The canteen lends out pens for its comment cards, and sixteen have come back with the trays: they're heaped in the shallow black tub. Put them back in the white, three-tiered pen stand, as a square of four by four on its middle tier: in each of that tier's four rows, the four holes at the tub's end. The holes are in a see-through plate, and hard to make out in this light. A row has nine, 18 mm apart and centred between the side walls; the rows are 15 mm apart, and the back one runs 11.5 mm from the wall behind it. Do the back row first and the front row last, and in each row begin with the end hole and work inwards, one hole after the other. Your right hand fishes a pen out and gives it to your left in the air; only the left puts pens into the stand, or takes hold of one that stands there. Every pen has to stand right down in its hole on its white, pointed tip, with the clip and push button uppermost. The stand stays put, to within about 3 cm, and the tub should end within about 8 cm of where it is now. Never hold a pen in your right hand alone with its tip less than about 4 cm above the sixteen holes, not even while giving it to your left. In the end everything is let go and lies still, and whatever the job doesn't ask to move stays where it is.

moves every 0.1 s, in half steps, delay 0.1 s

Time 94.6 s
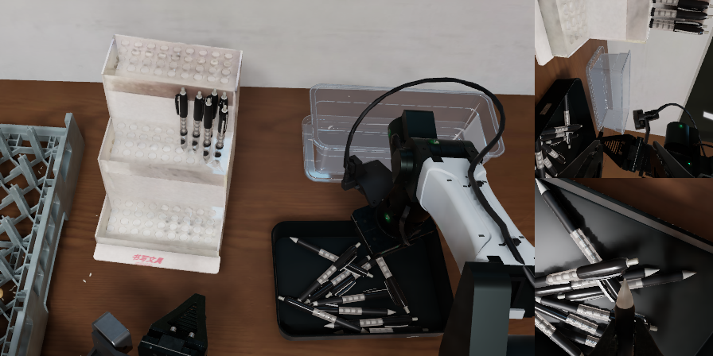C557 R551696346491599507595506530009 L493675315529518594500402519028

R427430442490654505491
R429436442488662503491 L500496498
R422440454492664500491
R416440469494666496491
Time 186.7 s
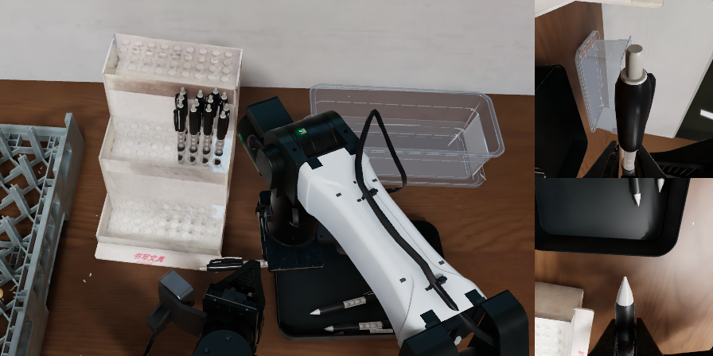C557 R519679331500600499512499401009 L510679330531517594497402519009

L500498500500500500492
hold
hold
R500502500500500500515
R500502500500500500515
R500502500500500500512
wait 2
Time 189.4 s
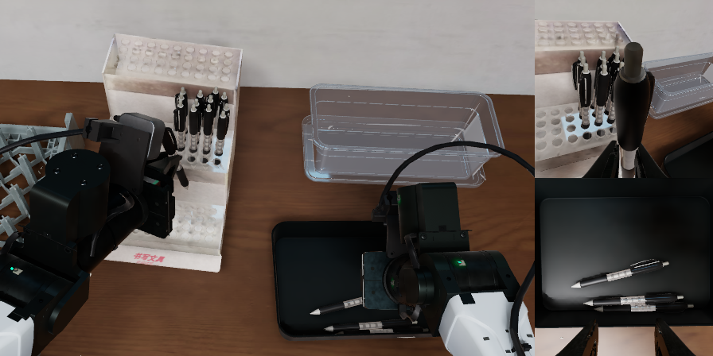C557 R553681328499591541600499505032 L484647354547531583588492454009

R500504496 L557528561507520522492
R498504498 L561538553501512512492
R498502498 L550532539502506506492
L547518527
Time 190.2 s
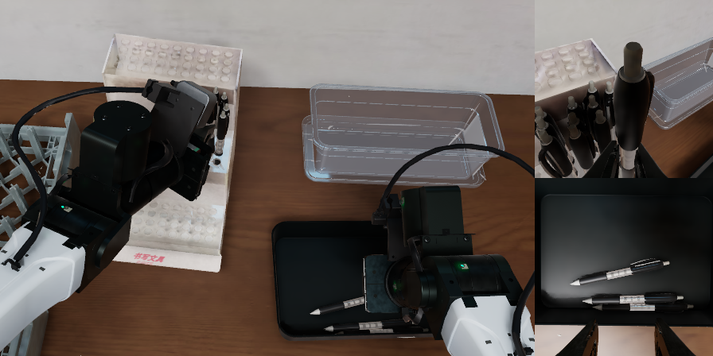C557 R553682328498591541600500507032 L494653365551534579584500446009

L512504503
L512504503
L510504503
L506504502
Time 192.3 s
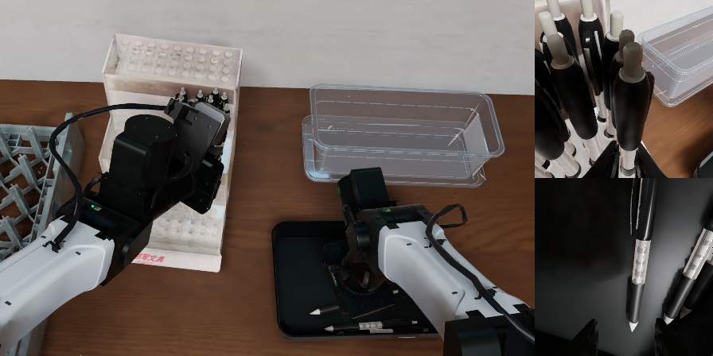C557 R544706333496599512531512406032 L496670368549544575584500446009

R487500517
R487502515
R487502515
R492504508
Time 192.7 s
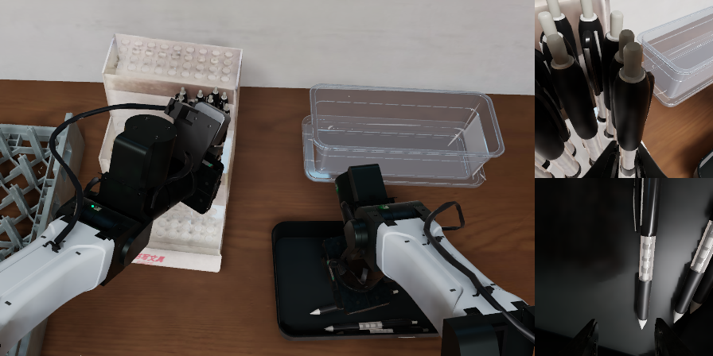C557 R543705334496599513529513405032 L496670368549544575584500446009

R498504504
hold
hold
hold
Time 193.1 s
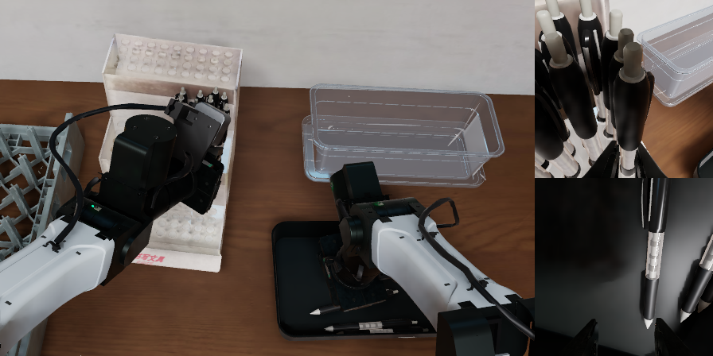C557 R542706335496599512529513405032 L496670368549544575584500446009

hold
hold
R502510496496500498491 L502502498498500500514
R502518492494500498491 L500502498498500500507
R505538486486500497495
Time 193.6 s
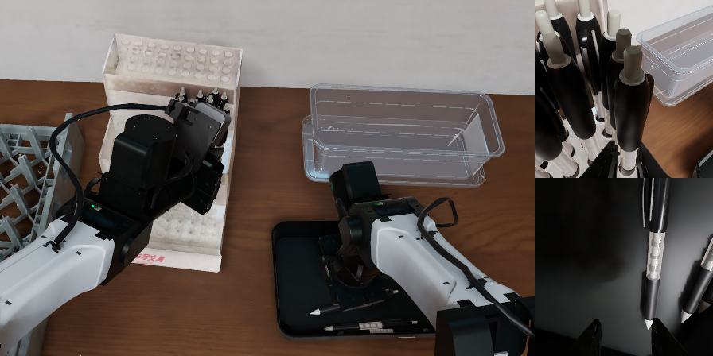C557 R542707335496599511529512405024 L497670368549544575584499445019

R507552480482500495500
R507554478480500495500 L496500494
R507546478484500495500 L493498488
R505530484488500497500 L474484467
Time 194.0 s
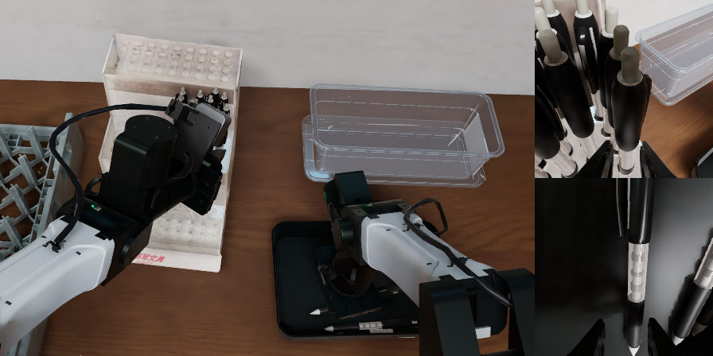C557 R542715332498600502529502404024 L497670368549545575584499445016

R505520488492500498500 L457474446
R504512494 L442460417497492488513
R504508494 L437444404497482476513
R504508494 L460466384483464445506
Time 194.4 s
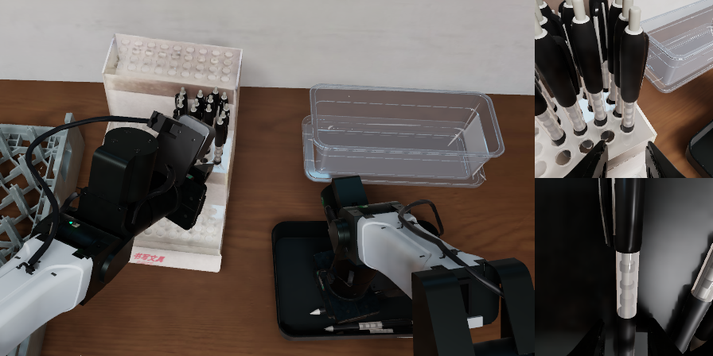C557 R542717331499600499529499404024 L491668360549546574584497446025

R504508494 L479492375472448420500
R504508494 L495522368460436396500
R504508494 L499538366450430381500
R504508494 L504544382449426371500
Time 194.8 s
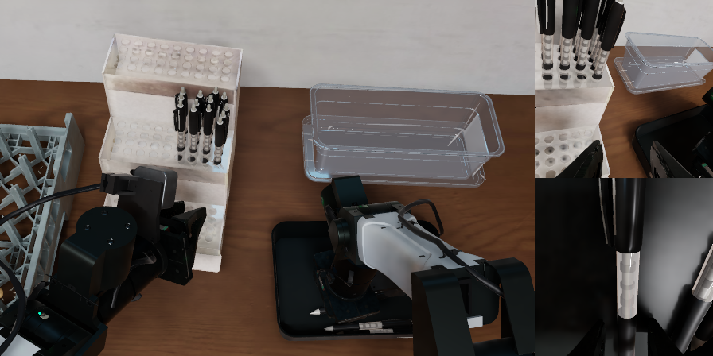C557 R542717331499600499529499404024 L491665338550535580585460465028

R504508494 L507544400449422363500
R504508494498500498476 L524552429451424363500
R504506494498500498476 L531560452455426365500
R505506490496500500491 L519564475462438394500
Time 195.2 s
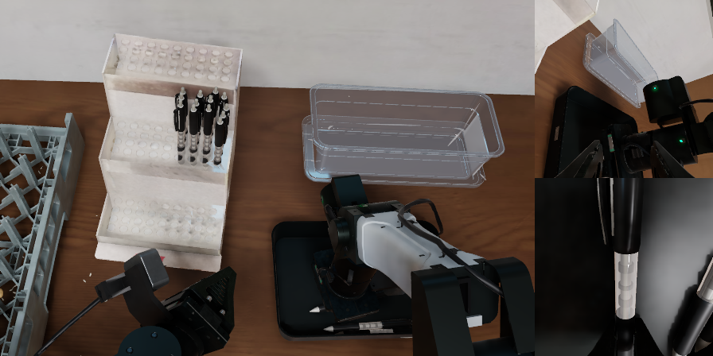C557 R542717332499600499529500404009 L505670320545519587536407502028

R505506488496500500491 L501560486468448418500
R502498494500500500491 L480526499483460447500
R502488498504500500491 L478506501492472468500
R502458502508500500491 L480492503497482480500
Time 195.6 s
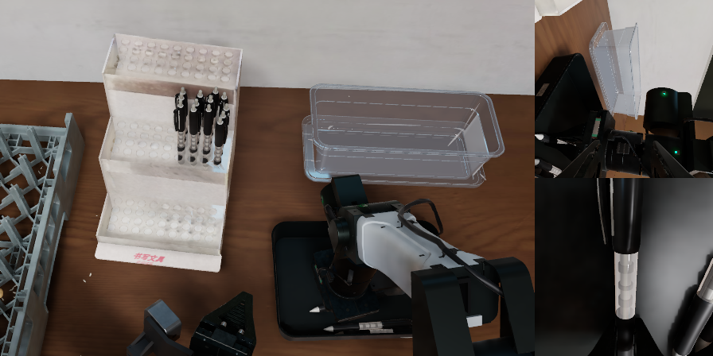C557 R542717332499600499529500404009 L507678318535519592508402518028

R500428506514500503491 L486492501499488488500
R495398510518484503491 L490492499500492492500
R489372523524466503491 L490492499500492494500
R476376531524428503491 L492492500500494496500
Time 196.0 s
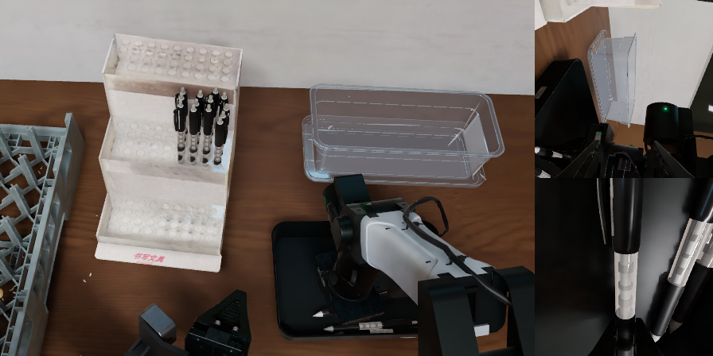C557 R543710329499600497534497406009 L505678318531519593501402519028

R464390532524396501491 L496494500
R459408522518370499491 L498494500
R457416516516356499491 L500494500
R457416520516348501491 L500494500
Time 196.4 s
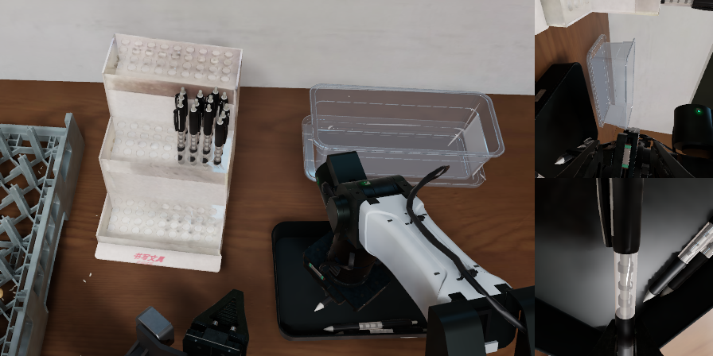C557 R538700330500600498578499438009 L505678318529519594500402519028

R457416518514344501491 L500494500
R455418518514340501491 L502494500
R455424516512340503491
R453432512510340503491
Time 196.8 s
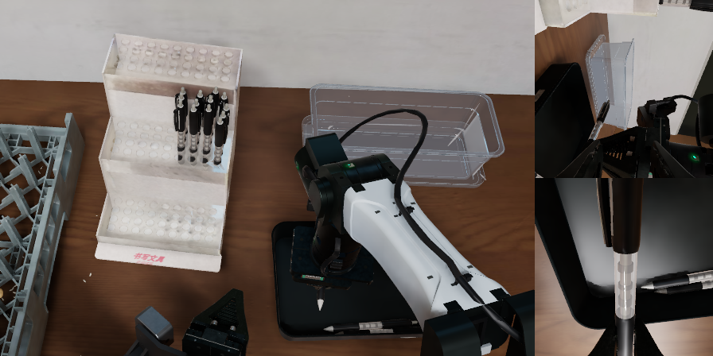C557 R532692331501600498599499510009 L505677318529518594499402519028

R451440509508340502491
R448448507506340502491
R448450505504338504491
R448450505504344504491
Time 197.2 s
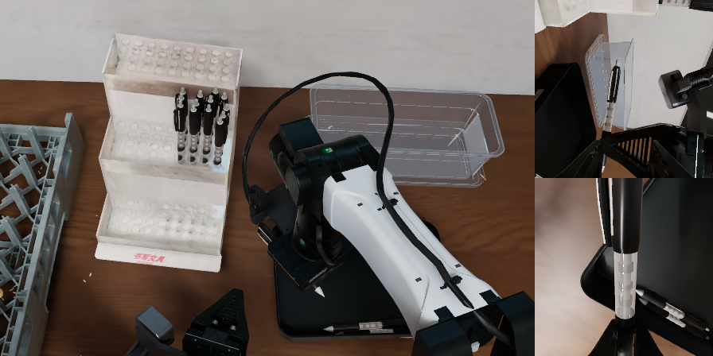C557 R526686330502600497563501578009 L505677318529518594499402519028

R448450505504348506491
R456456506504376506491
R466462504504402508491
R478470505504438508491
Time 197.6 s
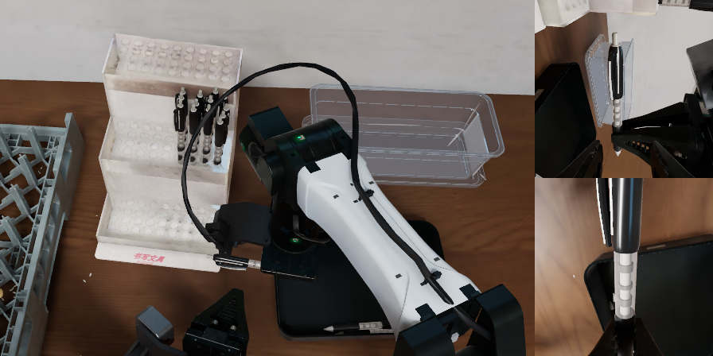C557 R521683331503600496509503600009 L505677318529518594499402519028

R484474503506464508491
R486476503506482508491
R486476501506490508491
R486476501506494508491
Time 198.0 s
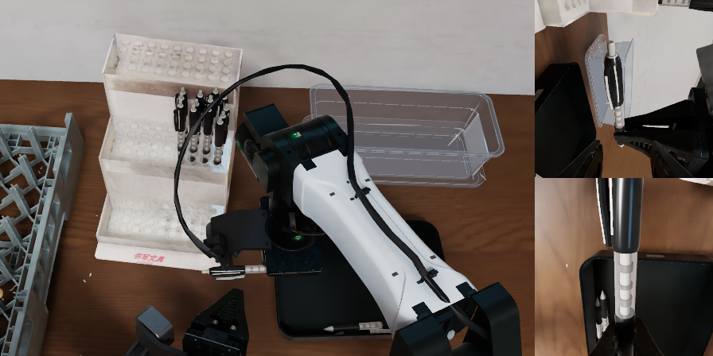C557 R520682331503600496490504599009 L505677318529518594499402519028

R486476501506494506491
R488476503506496506491
R492480502504498506491
R496486498
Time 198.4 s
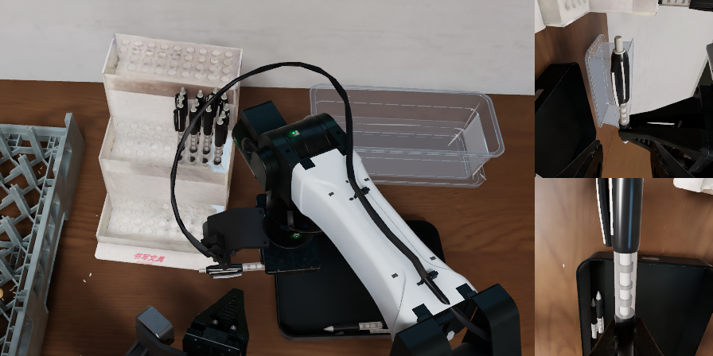C557 R519681332502600498487502599009 L505677318529518594499402519028

R496488498
R496488498
R498488498
R498490498
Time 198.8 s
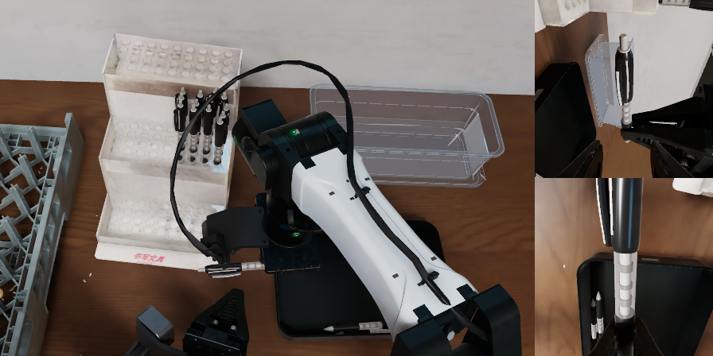C557 R518680331502600498487503599009 L505677318529518594499402519028

R500492500
R500496500
hold
hold
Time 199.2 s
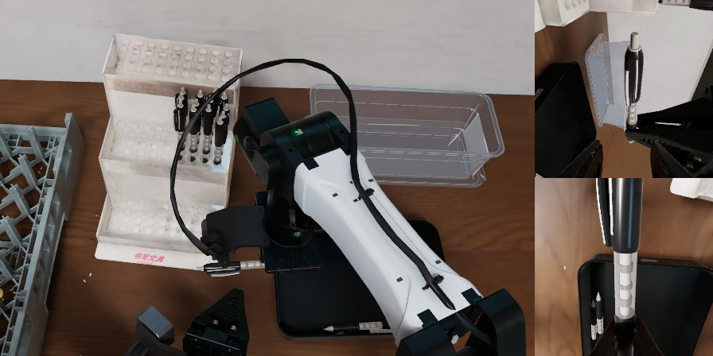C557 R518679331500600498487502599009 L505677318529518594499402519028

hold
L508502528
L517502557500500498500
L515508551
L506520528
L502522508
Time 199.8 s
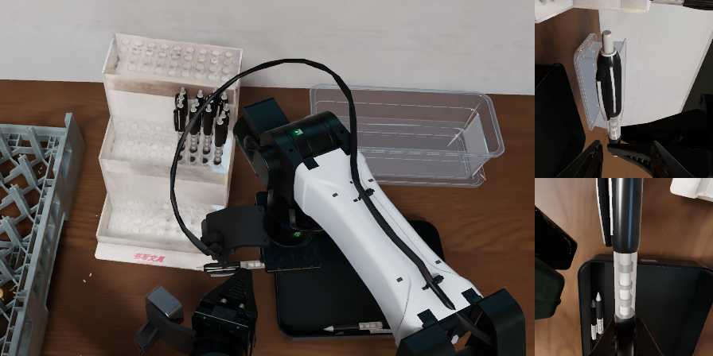C557 R518679331500600498487502599009 L507675324530517594497402518028

L500518508
L496518508
L496518508
L496516506
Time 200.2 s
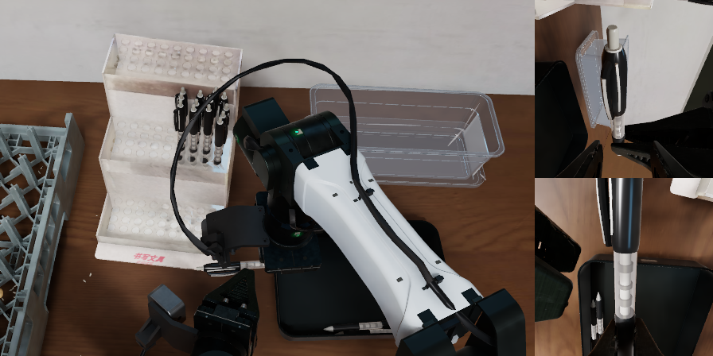C557 R518679331500600498487502599009 L508676325530517594498402519028

L498510504
L501508514
L505506522
L509504526
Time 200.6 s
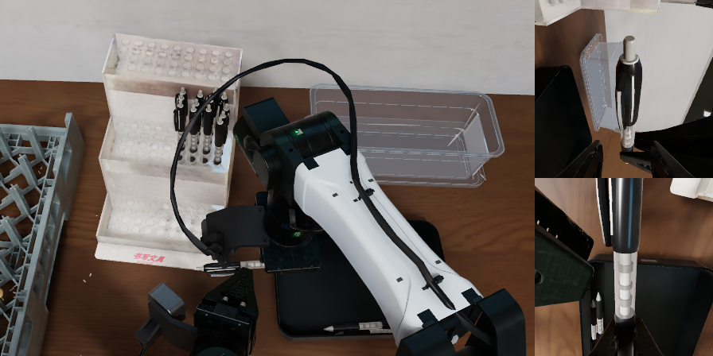C557 R518679331500600498487502599009 L508678327529518594499402519028

L511502525
L507502516
L506502506
hold
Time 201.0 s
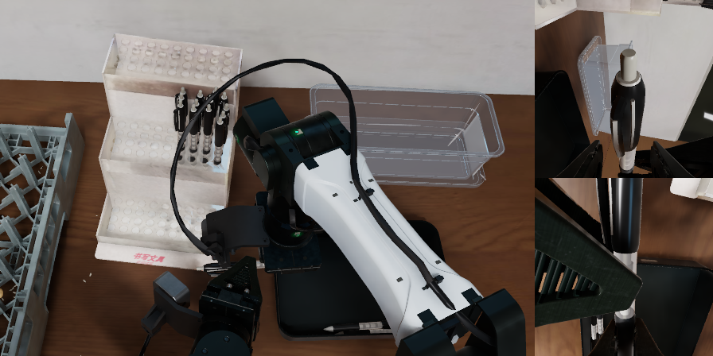C557 R518679331500600498487502599009 L509678330529518594498402519028

hold
L502498500500500498472
L502498500500500498472
L502498500500500498492
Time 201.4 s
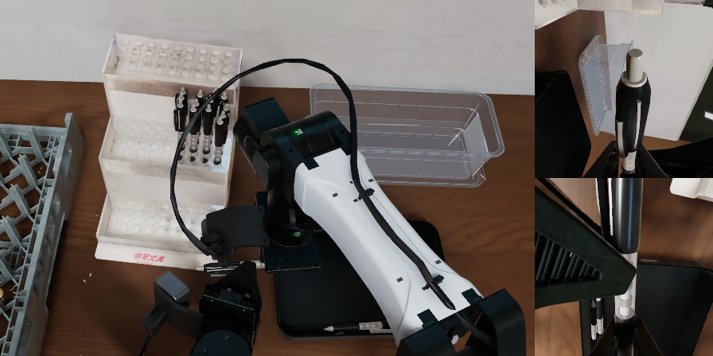C557 R518679331500600498487502599009 L509679330530518594499402519009

L502498500500500498492
L502498500500500498492
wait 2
R500500500500500500515
R500500500500500500515
R500500500500500500512
hold
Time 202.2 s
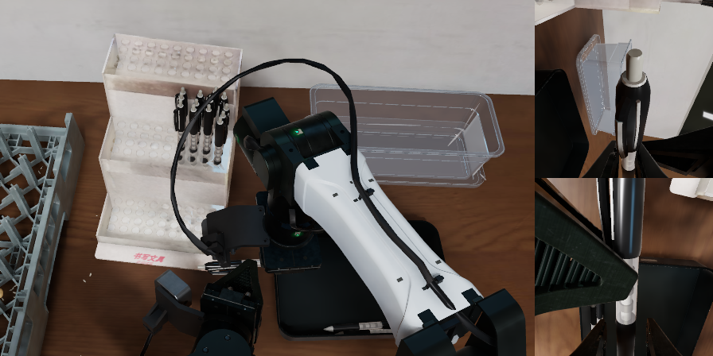C557 R518679331500600498487502599023 L509678330530517594498402519009

L498504498
L498504498
R502488498504500500500 L498504500
R502474496508500502500 L498504500
R514460495516514507500 L484502495
R524450493523528511500 L472502491500500504492
R551472489523562513510 L446488497505506524492
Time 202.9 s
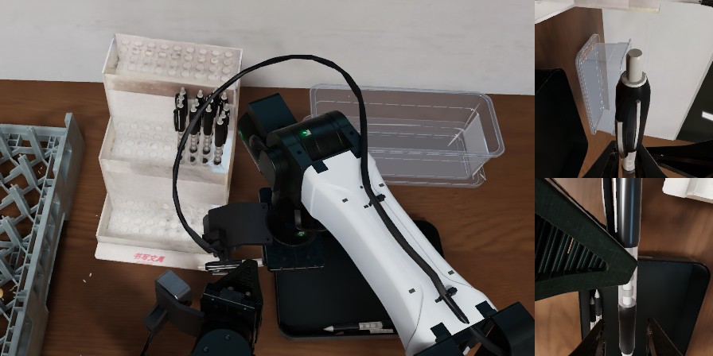C557 R519673331496600507491493599023 L509679330530518594498402519009

R573502490519590517510 L424468504510512543492
R591532489511614521505 L421438522524528577492
R597546487509626525500 L434424533532542606492
R599548487506634530500 L450426535541556628492
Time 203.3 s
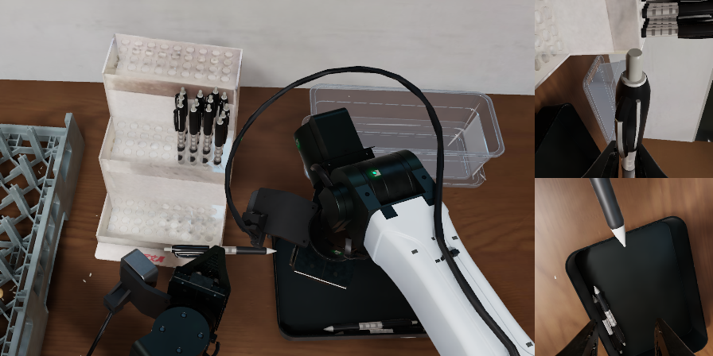C557 R531673331491597524542481589032 L494673335529524593528405516009

R599546485508636534500 L466416536549566637492
R593544487508632538500 L476400539557574637492
R589544485508626540500 L476392539563578638492
R569540488504600534500 L477392547565578626492
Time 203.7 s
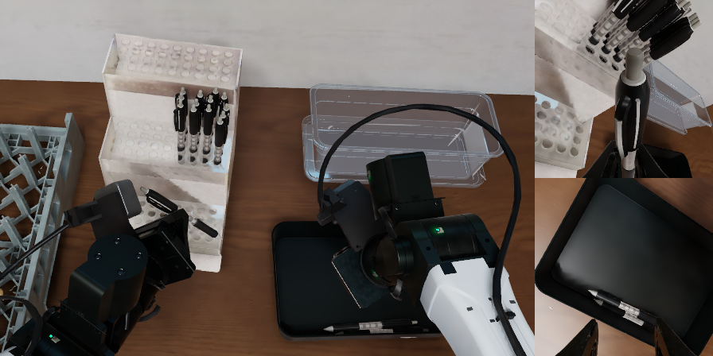C557 R547677330494592539591489540032 L484664343537534586582444487009

R551534487500578528500 L479392555564574616492
R527528489497546518500 L502414566552560585492
R513522491497526510500 L524446575539546560492
R502520494498512504500 L548496569520530537492
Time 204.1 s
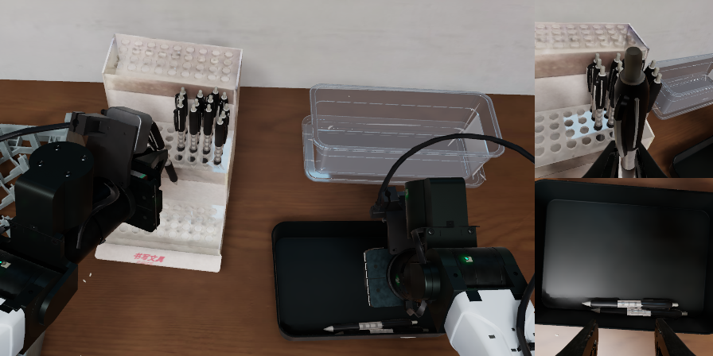C557 R553679329497591542599499510032 L482649356547532582588491453009

R502518494496506502500 L557520563511518523492
R502518492496504500500 L550518547507510512492
R502518492 L544506532508508506492
R502516494 L527490515508504504492
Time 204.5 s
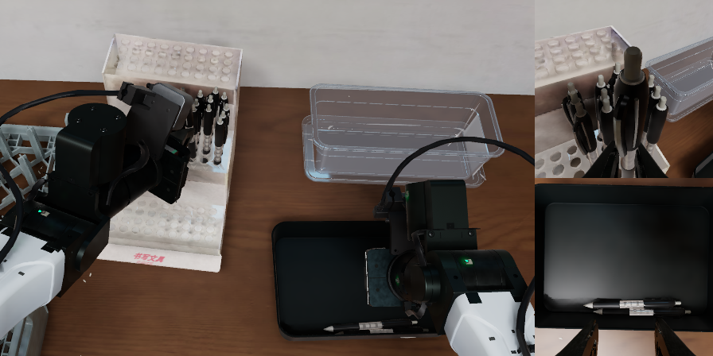C557 R553680329497591542600500508032 L488655365550536579585498447009

R502508498 L514482509508502502492
R502504500 L508482504508500502492
L506484502508500502492
L506486502506500504492
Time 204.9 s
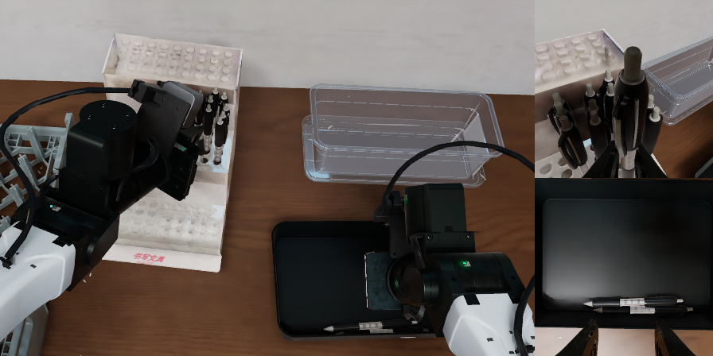C557 R553681329497591541600500507032 L490655366551535579584499446009

L506490502506500504492
L504490502
L502496502
L500496502
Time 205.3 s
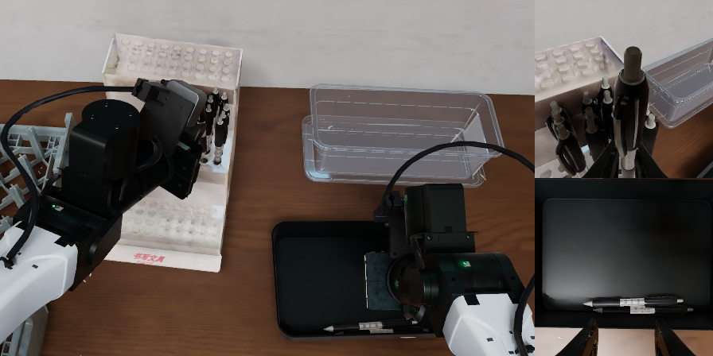C557 R553681329497591541600500507032 L491654366551534579584501446009

hold
hold
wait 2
R498510500492514506500 L502506500498502500492
R498516500485526509500 L502514500496502500492
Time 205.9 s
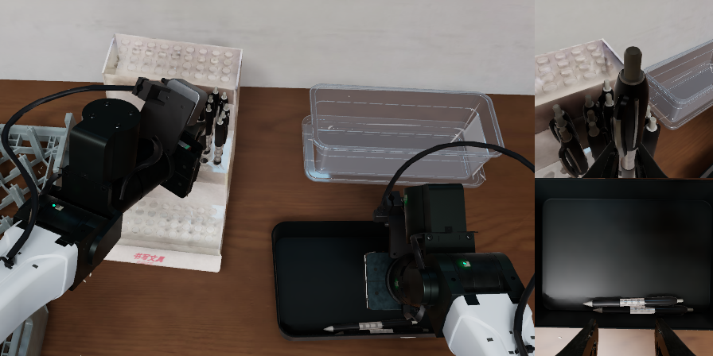C557 R553681329497591541600501507032 L491654366550533580584502446009

R494530502471556518500 L504528502492502502492
R490532507465582524500 L504540506490502503492
R485530517463606522500 L504554508488500503492
R483532517459620518500 L504564506486500503492
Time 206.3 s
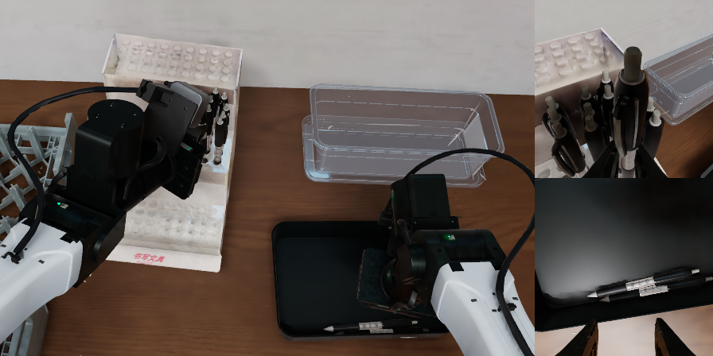C557 R553690326499598519596507472032 L491659368550537578584501446009

R483536519459630510500 L504564504486500503492
R483538519460636502500 L502560504486500503492
R481540519464634492500 L502546502490500503492
R481542517465628484500 L500532500492500502492
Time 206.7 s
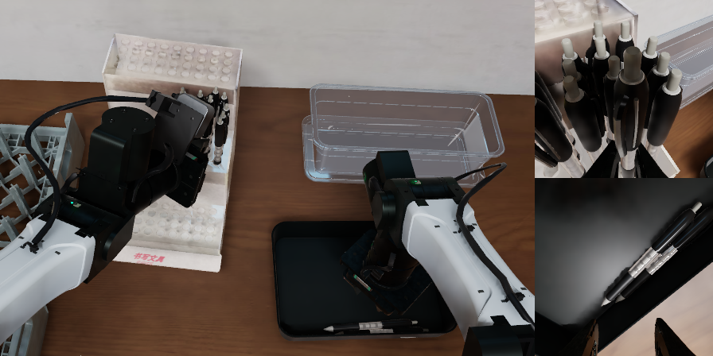C557 R551698327501600491559492420032 L492668369549543576584500446009

R483534515473604483500 L500516498
R485526515483582483500 L500510498
R487508513493550490500 L498508498
R487498511498528496500 L498508498
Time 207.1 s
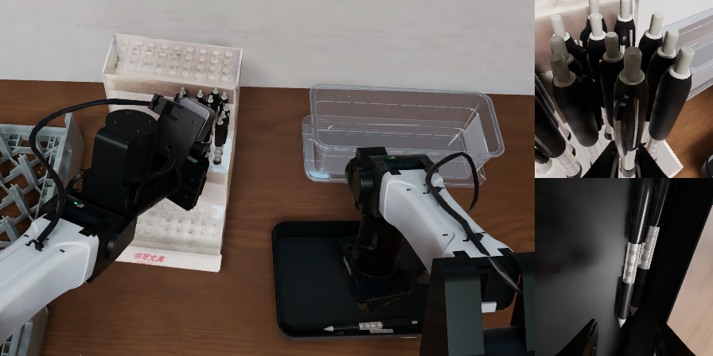C557 R550705328503597476517476405032 L492669369549544575584500446009

R487494509500514498500 L500508498
R488494507500506500500 L498508498
R488494507 L498508498
R488494507 L498506498
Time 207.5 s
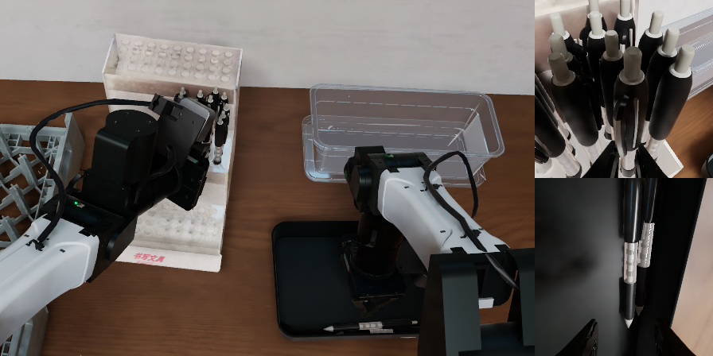C557 R550704328503597476512476404032 L492669369549544575584500446009

R490496507 L498506498
R494500504 L498504498
L498504498
L498504498
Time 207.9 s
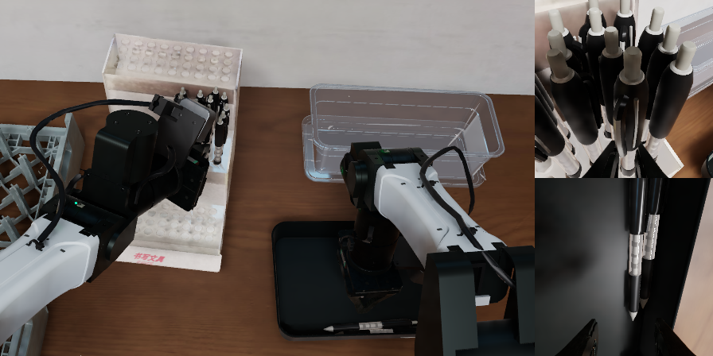C557 R549704329503597476512476404032 L492669369549545575584500446009

L498504498
L498504498
L498504498
hold
L498504498
L500504498
hold
R500502498498500500483 L498504500500500500514
R502506498498500500483 L500504498500500500506
R502520494492500500491 L500504498
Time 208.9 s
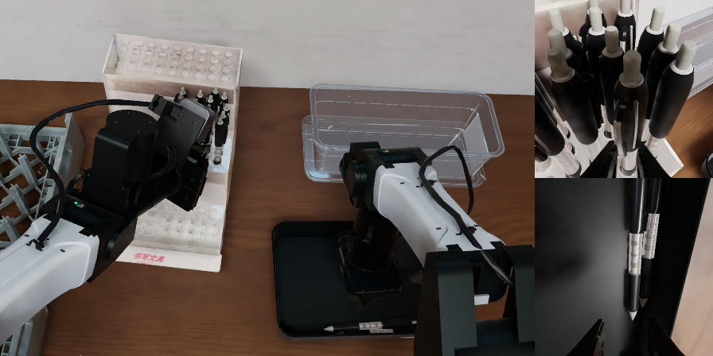C557 R549704329503597475512475404016 L492669369549545575584499446018

R503532488488500499500 L498504498
R503546482482500497500 L494502494
R503554478480500497500 L491498487
R503550478480500497500 L476482467
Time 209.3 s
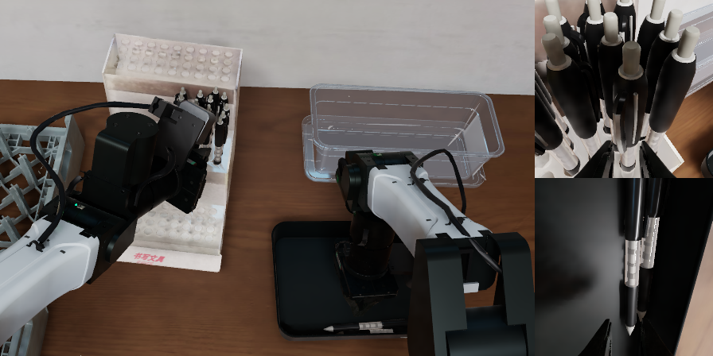C557 R549711327504594466511466407016 L491672368548546574584499446015

R503544480482500497500 L463460450
R503530486488500499500 L456434426503494486513
R503518490494500500500 L457422410501486474513
R502508494 L480448389489468445507
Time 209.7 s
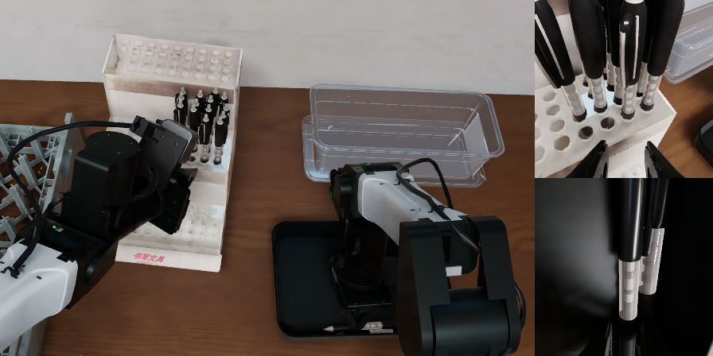C557 R549716324505591459511459409016 L486670359547547574585496448024

R502508494 L502478380476452421500
R502508494 L519506375464438396500
R502508494 L521516377456430381500
R502508494 L522520393455424371500
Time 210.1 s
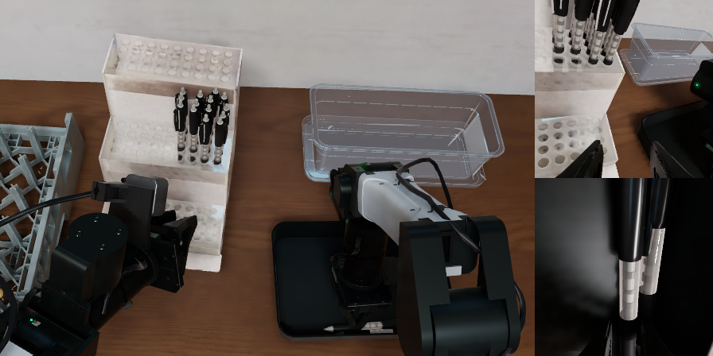C557 R549716324505591459511459409016 L489668337549537579585459467028

R502508494 L525520409457422364500
R502508494 L537528438459424364500
R502508494 L544538460461428366500
R502508494498500500484 L533544482466440394500
